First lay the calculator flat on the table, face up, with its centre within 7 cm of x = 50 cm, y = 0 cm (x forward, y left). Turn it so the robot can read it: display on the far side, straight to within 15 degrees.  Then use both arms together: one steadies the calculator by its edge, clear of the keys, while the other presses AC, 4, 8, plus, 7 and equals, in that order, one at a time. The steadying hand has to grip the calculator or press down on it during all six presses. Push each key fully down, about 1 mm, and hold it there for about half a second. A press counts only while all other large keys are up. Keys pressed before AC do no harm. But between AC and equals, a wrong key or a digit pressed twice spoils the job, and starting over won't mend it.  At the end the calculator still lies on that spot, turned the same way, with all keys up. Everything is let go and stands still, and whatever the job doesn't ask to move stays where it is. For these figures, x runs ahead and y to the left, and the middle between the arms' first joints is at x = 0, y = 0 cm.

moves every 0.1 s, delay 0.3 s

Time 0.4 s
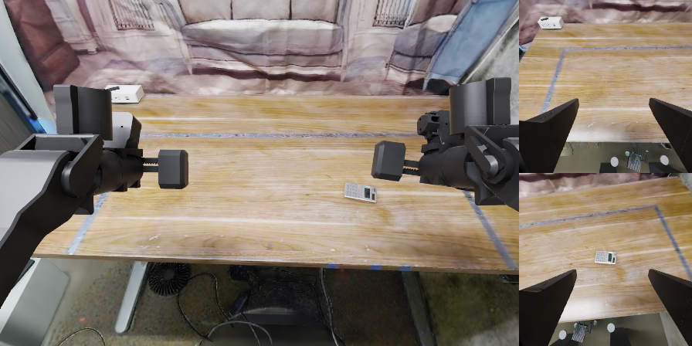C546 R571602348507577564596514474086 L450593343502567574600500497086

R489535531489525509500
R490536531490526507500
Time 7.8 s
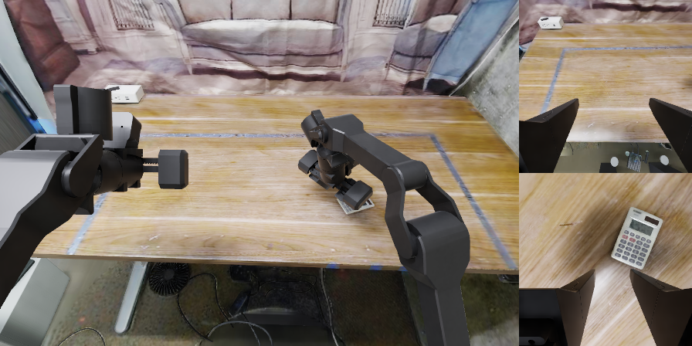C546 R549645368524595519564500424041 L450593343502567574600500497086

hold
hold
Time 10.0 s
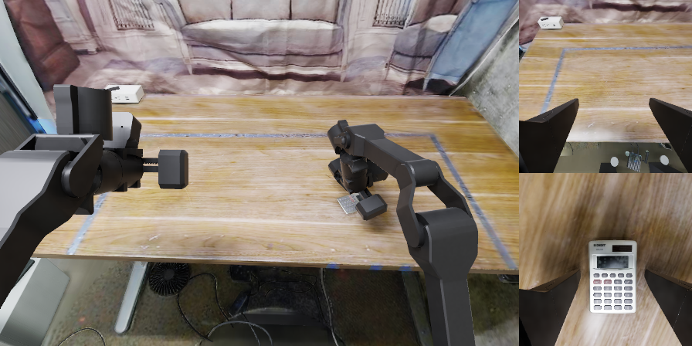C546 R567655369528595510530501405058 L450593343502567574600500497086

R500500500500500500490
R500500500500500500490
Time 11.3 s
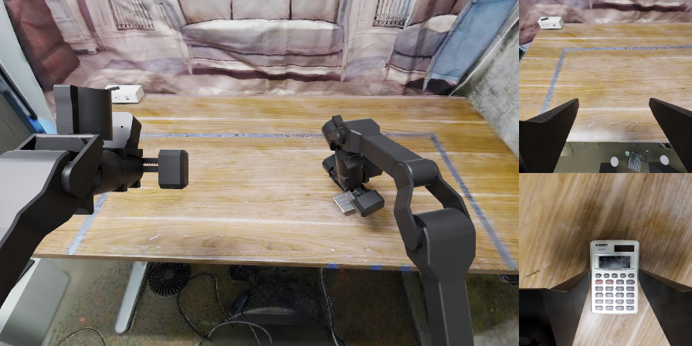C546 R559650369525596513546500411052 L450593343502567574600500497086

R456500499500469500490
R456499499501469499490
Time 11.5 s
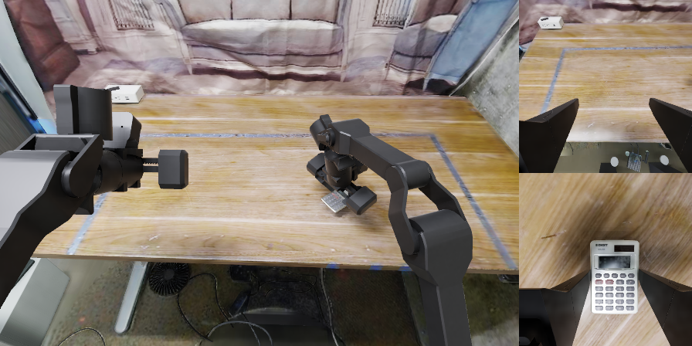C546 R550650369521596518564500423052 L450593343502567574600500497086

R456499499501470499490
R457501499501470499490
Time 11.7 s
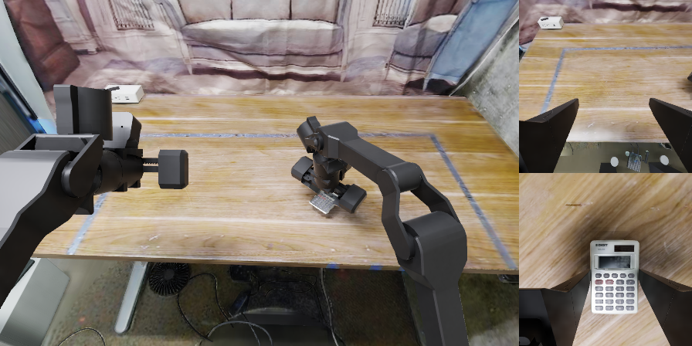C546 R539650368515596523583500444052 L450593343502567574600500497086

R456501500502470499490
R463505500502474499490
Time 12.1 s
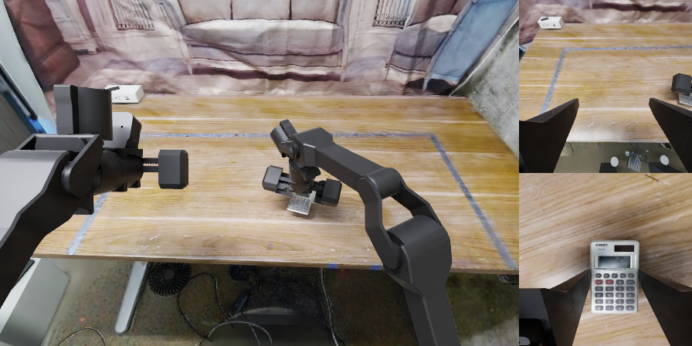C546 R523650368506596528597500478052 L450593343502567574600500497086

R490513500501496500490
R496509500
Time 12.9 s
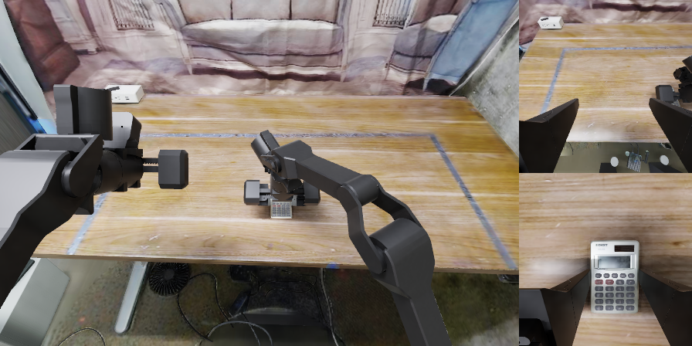C546 R514655368501595531600500497056 L450593343502567574600500497086

L520521509498508498460
R500494500 L531533514497512497460
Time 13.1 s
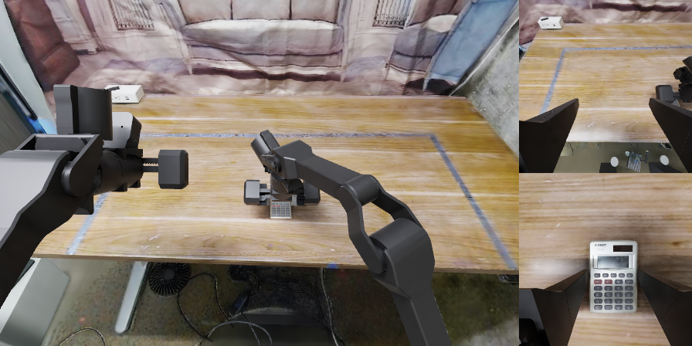C546 R514655368501595531600500497079 L450593343503567574600500497079

R501489500 L537539517497514497460
R502488500497506506500 L541542519497515496471
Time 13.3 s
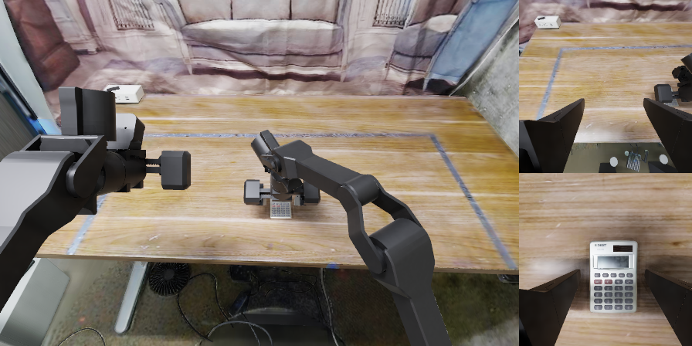C546 R514655368501595531600500497077 L454597344507568573600498492050

R502490501494511512500 L541542519497515496484
R503492503491514516460 L540542519497515496500
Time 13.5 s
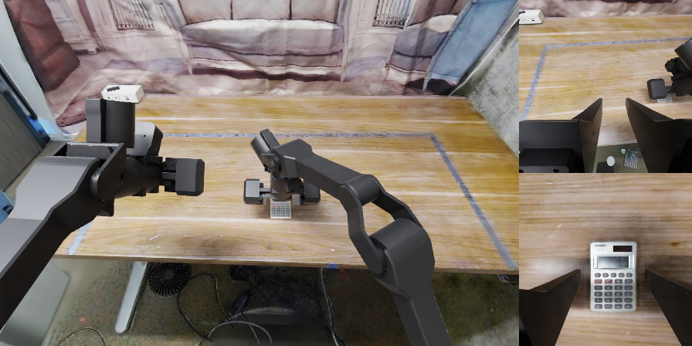C546 R514653368501595531600500497077 L461605348515569570598495483016

R505494504491515517460 L540541519497514496500
R506496504491516517460 L542541518496514496500
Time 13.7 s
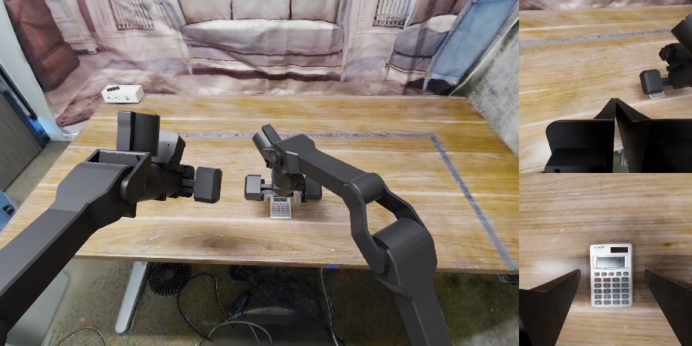C546 R515650368494596527599510487069 L471615352527570566595491471000

R508499506491516517460 L543540517496514496500
R507500506490515517481 L544538516497514496500
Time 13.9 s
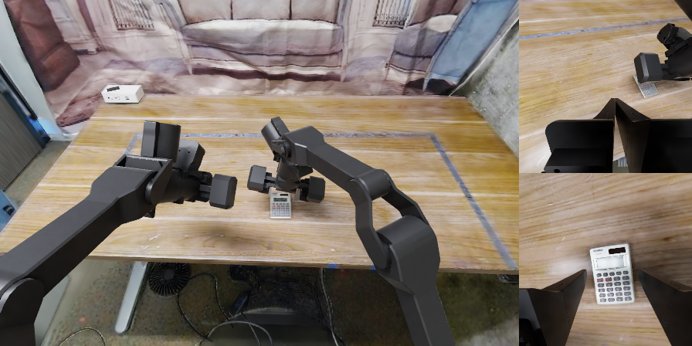C546 R516649369487597523596518479040 L477622355533571562593488464000

R507501506490515516500 L545536516497514496500
R506500505491514515500 L544531513498510497500
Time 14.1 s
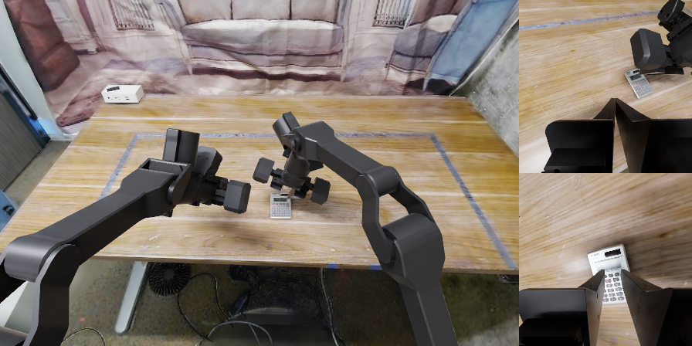C546 R518648371476595518588529463000 L488633359543572555587483454000

R506500505492512513500 L540527511499506498500
R504500504494509510500 L532520507
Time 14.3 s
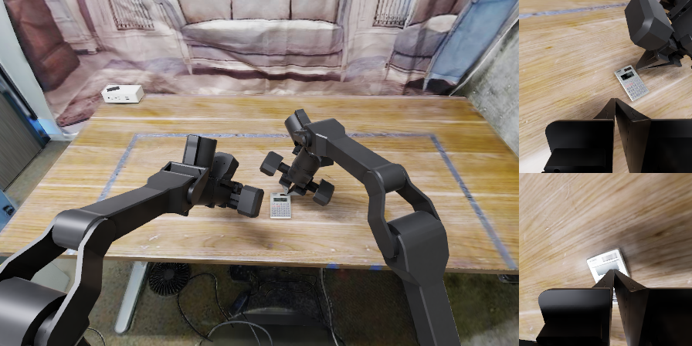C546 R520648372468593515580535452000 L497640361550572549582480446000

R503500503495507507500 L525515505
R501500500497504504500 L513507503
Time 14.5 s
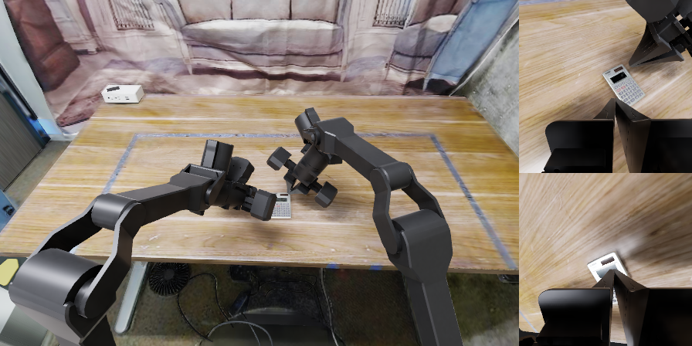C546 R521648373461591513573539444000 L505645363552572546580479444000

L504501502
hold
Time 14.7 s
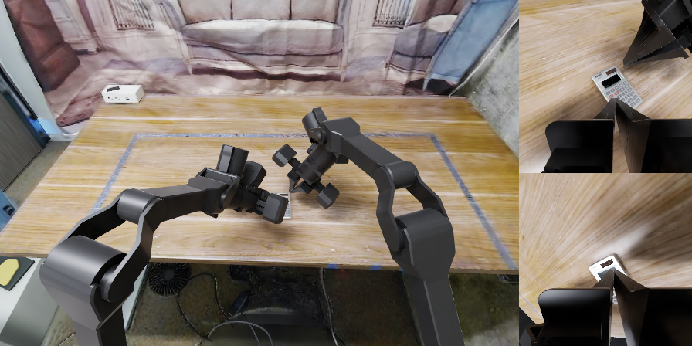C546 R521648373458590513569541440000 L508648363552572546580478443000

hold
hold
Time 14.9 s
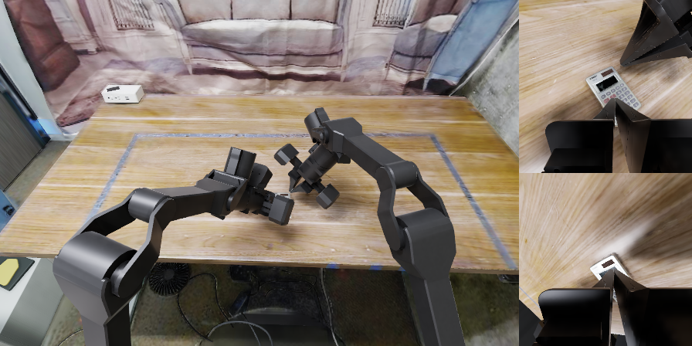C546 R522648373457589512567541438000 L509649364552572546580479444000

hold
R495505501500499500500 L502502503
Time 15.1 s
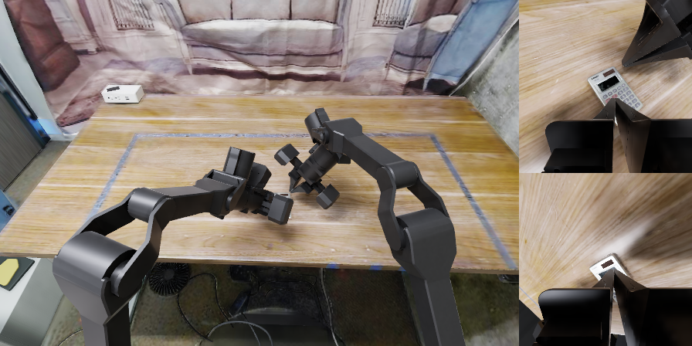C546 R521648373457589512568541438000 L509649364552572547580479444000

R490511503 L503504505
R490512503 L504504506
R493512502 L505504506501500500500
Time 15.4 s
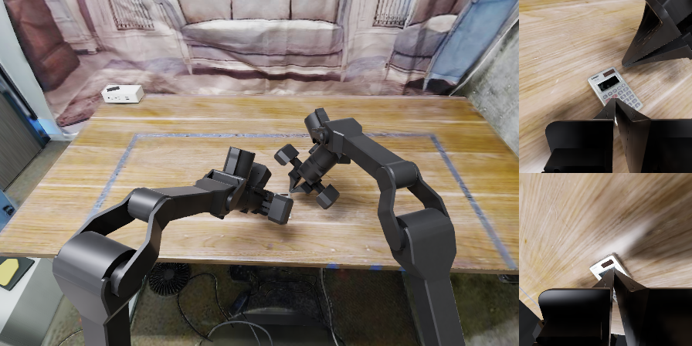C546 R521649373457589512568541439000 L509649364552572547580479444000

R498509501 L504503506
R500507499 L503503505
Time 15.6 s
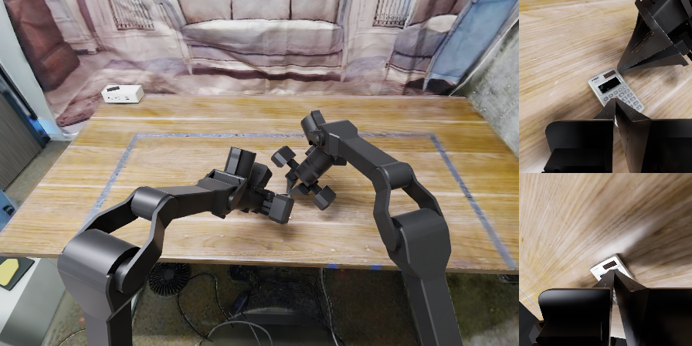C546 R518651374457589511569541440000 L510650365552572546580479444000

R501506498 L501501503
R501507498
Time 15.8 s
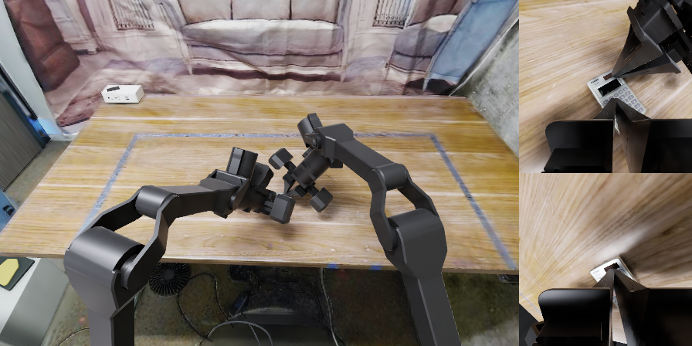C546 R518653374457589512568541440000 L511651366552571547580479443000

R502507498
R501506498
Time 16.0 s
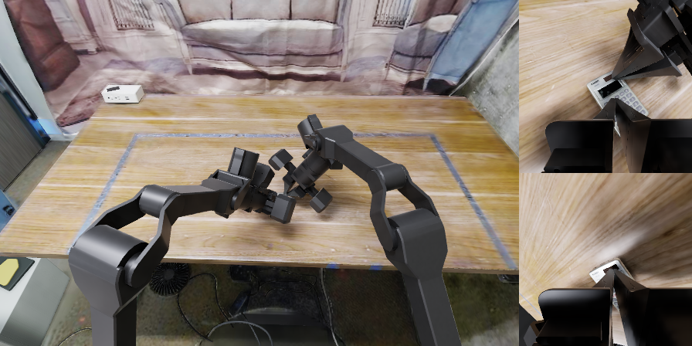C546 R518653374456589513568542440000 L511651367552571547580479443000

R501505498
R500505498
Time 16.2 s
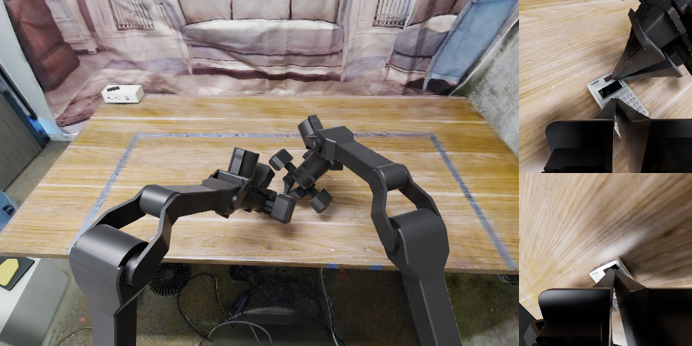C546 R518653374456589513568543440000 L511651367552571547580479443000

R500505499
R501505499
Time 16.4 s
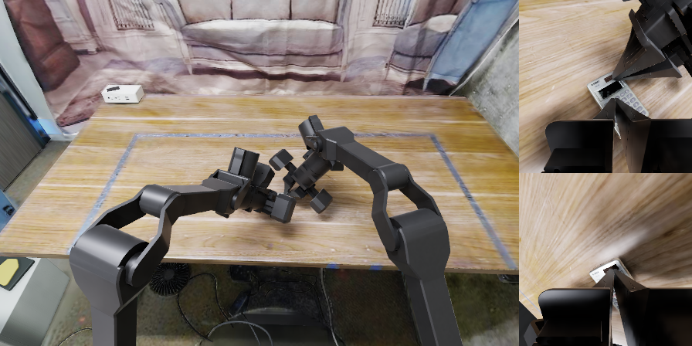C546 R518653374456589513568543440000 L511651367552571547580479443000

R501504499
R500505498
R500504498
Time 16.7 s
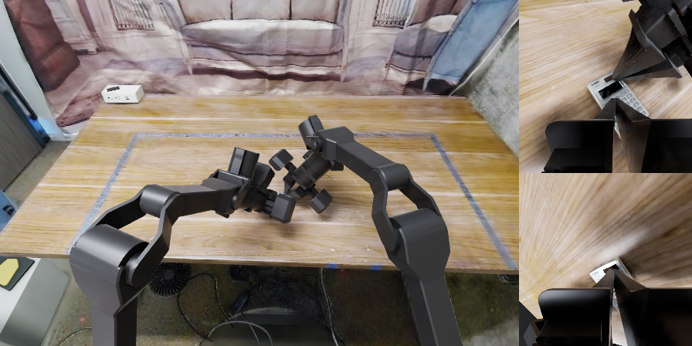C546 R518653374456589513568543440000 L511651367552571547580479443000

R501505498
R501505499
R500505498
R500505498
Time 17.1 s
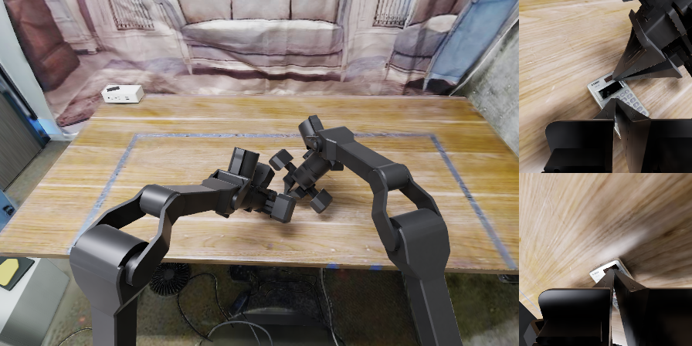C546 R518653374456589513568543440000 L511651367552571547580479443000

R500505498
R501504499
R501504499
R500505498
R500506498
R500508497
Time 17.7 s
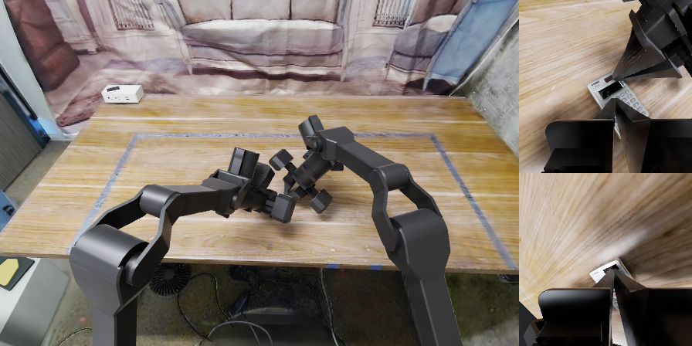C546 R518653374456589513568543440000 L511651367552571547580479443000

R501507498
R501506498
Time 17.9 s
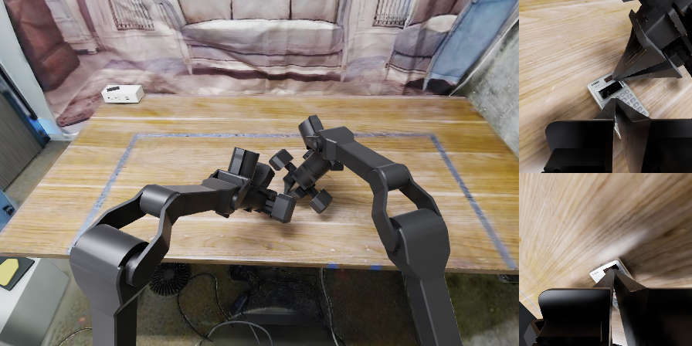C546 R518653374456589513568543440000 L511651367552571547580479443000

R500506498
R500506498
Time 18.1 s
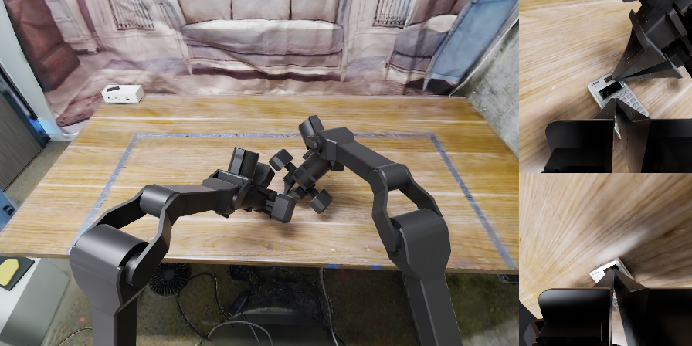C546 R518653374456588514568543441000 L511651367552571547580479443000

R501506498
R501506498
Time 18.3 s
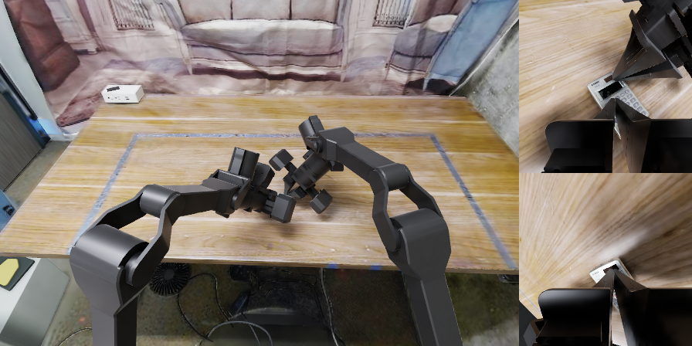C546 R518653374456588514568543441000 L511651367552571547580479443000

R500506498
R500506498
R500506498
R501506498
R501506498 L500503499
R500506498 L500506499
R500506498 L499507499
R501506498 L499506499
R501506498 L499505498
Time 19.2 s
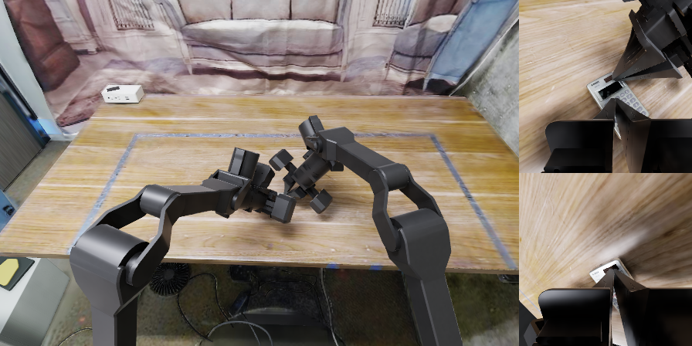C546 R518653374456588514568543441000 L511652367552571547580479443000

R500506498 L499506497
R500506498 L498505498
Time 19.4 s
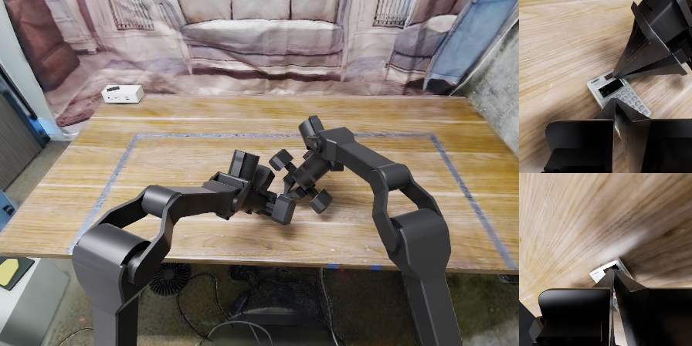C546 R518653374456588514568543441000 L511653367552571547580479443000

R501506498 L499504498
R501506498 L499503498
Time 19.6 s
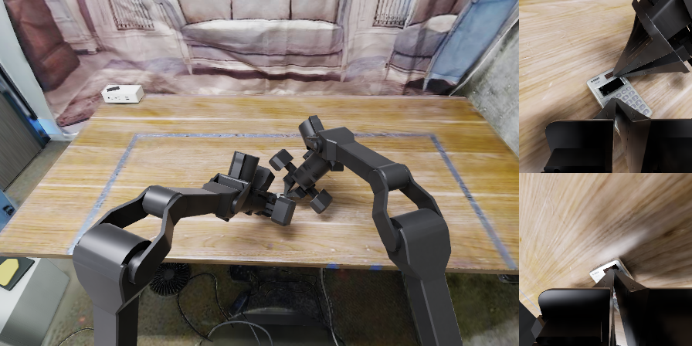C546 R518653374456588514568543441000 L511653367552570548580480443000

R500506498 L499504498
R500506498 L499499500
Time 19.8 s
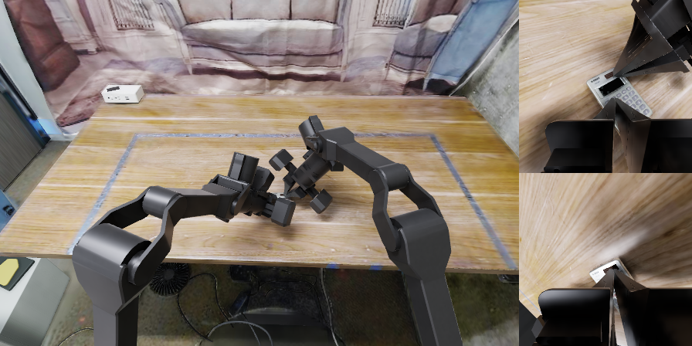C546 R518653374456588514568543441000 L511653367552570548580480443000

R501506498 L501494501
R501506498 L500493501
R500506498 L500492501
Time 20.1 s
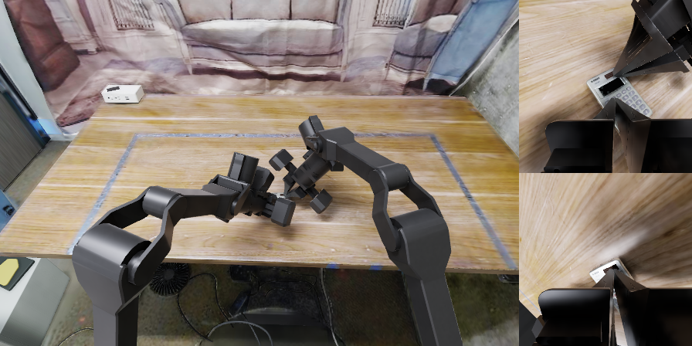C546 R518653374456588514568543441000 L511653366552571548580480443000

R500506498 L500494496
R501506498 L500496491
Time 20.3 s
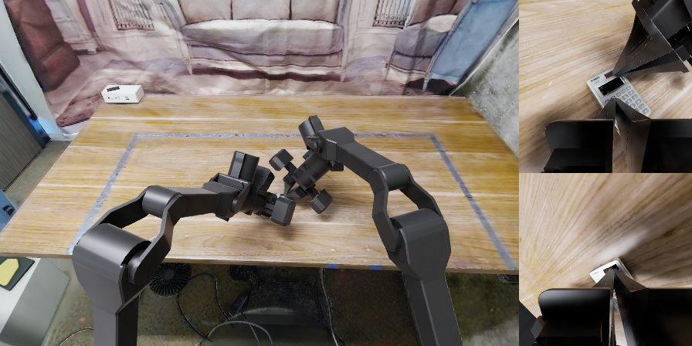C546 R518653374456588514568543441000 L511652366552572547580479443000

R501506498 L500500490
R500506498 L501501492
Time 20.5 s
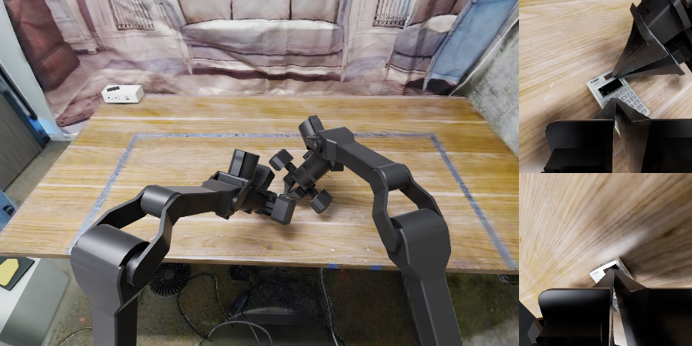C546 R518653374456588514568543441000 L511651365552572547580479443000

R500506498 L500500496
R501506498
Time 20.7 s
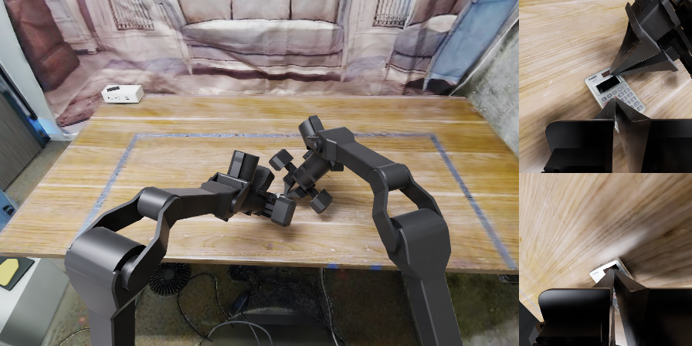C546 R518653374456588514568543441000 L511652363552572547580479443000

R501506498
R500506498
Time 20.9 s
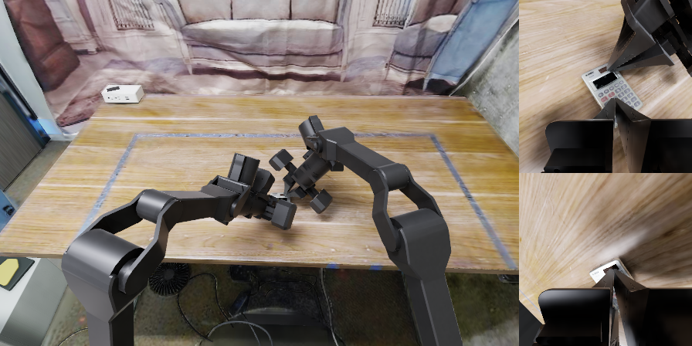C546 R518653374456588514568543441000 L511652362552572547580479443000

R500506498
R501506498
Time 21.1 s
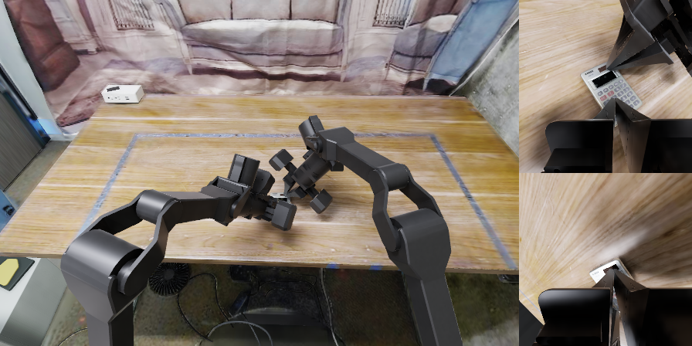C546 R518653374456588514568543441000 L511652363552571547580479443000

R501506498
R500506498
R500506498
R501506498
R501506498 L499502501
R500506498 L499503501
R500506498 L499505500
R501506498 L500506499
R501506498 L499506499
R500506498 L499506498
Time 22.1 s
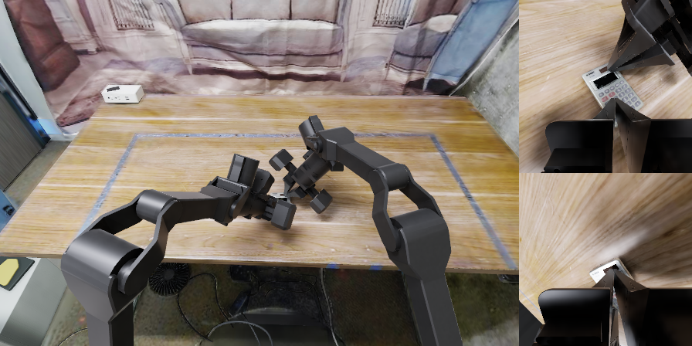C546 R518653374456588514568543441000 L511653363552571547580479444000

R500506498 L499505498
R500506498 L499503499
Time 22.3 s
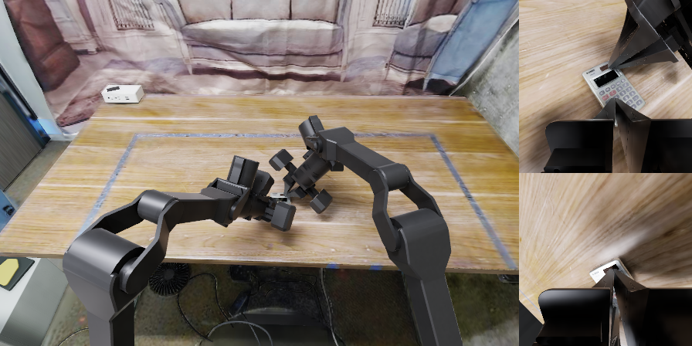C546 R518653374456588514568543441000 L511653363552571548580479444000

R501506498 L499504499
R501506498 L499504499
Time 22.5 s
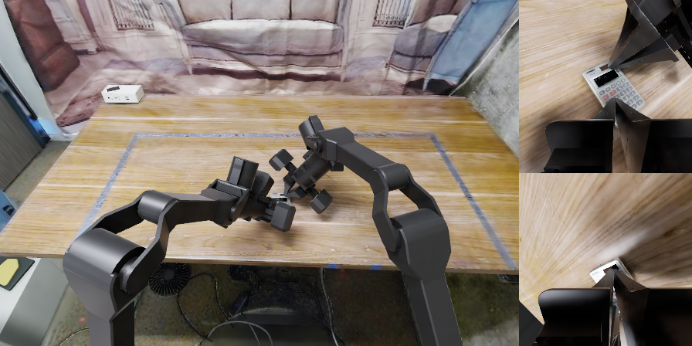C546 R518653374456588514568543441000 L511653363552570548580479443000

R500506497 L500499499
R500506498 L500495501
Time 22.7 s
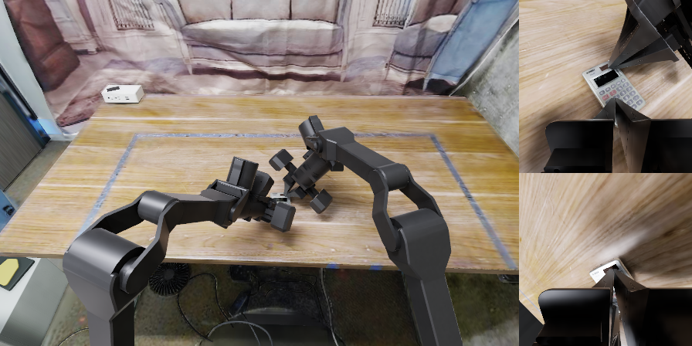C546 R518653374456588514568543441000 L511653363552570548580479443000

R501507498 L500493501
R501506498 L500493501
R500506498 L503496502
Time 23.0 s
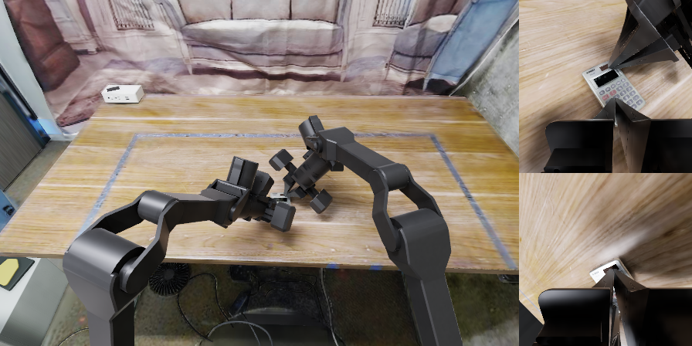C546 R518653374456588514568543441000 L511653363552571547580479444000

R500506498 L507497505
R501506498 L509500504
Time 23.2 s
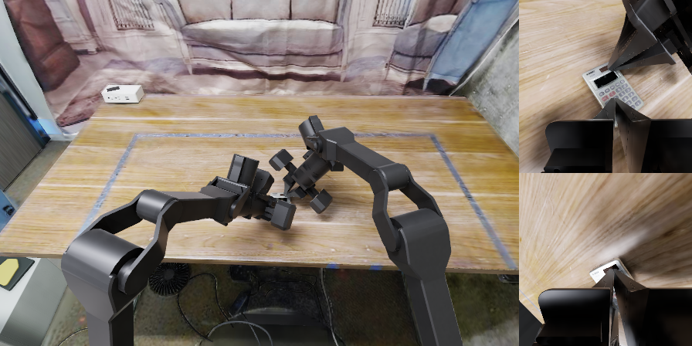C546 R518653374456588514568543441000 L511651363552571547580479443000

R501506498 L507503504
R500506498 L503503502
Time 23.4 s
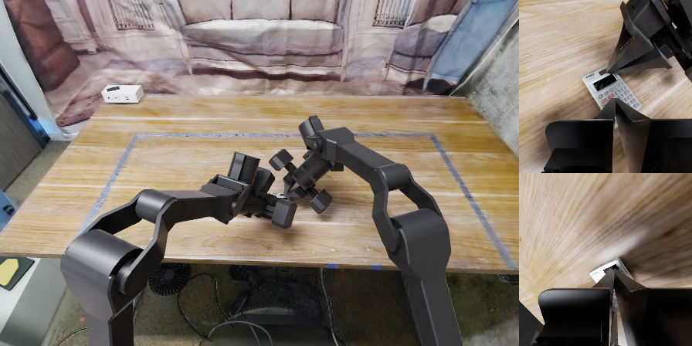C546 R518653374456588514568543441000 L512651364552571547580480443000

R500506498
R501506498
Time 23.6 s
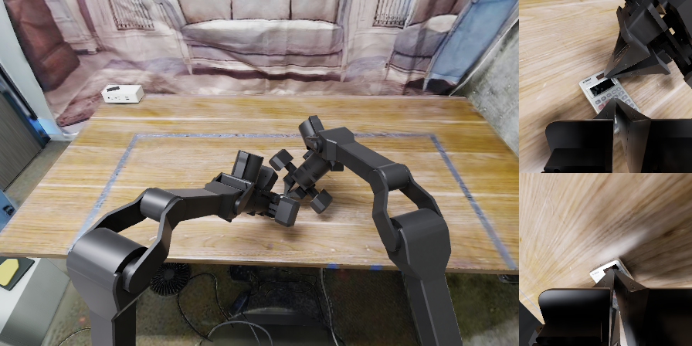C546 R518653374456588514568543441000 L514651364552571547580479443000

R501506498
R500506498
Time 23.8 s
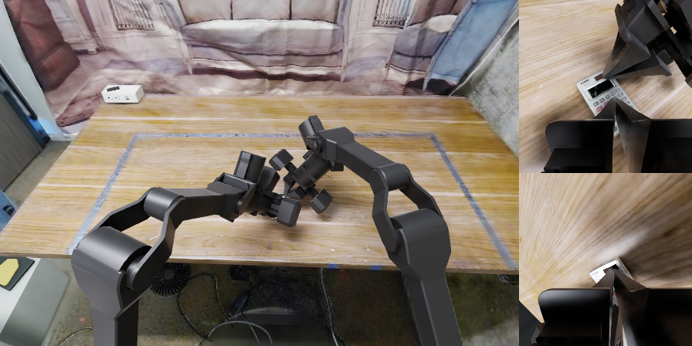C546 R518653374456588514568543441000 L514652365552571547580479443000

R500506498
R501506498
R501506498
R500506498
R500506498 L501501500
R501506498 L500503501
R501506498 L500505500
R500506498 L499506499
R500506498 L499506499
